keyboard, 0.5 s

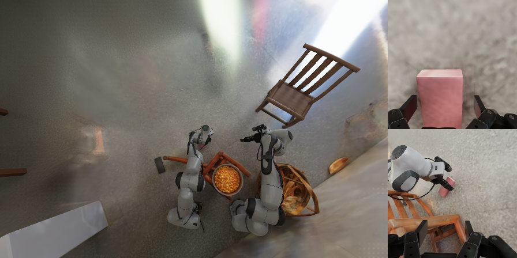R 321 1225 174, -62 78 4, 75 58 32, 63. L -10 1588 215, -5 98 -18, 96 0 -29, 88. Camera 1601, -7 97 21, 100 8 0

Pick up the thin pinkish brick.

L> x43
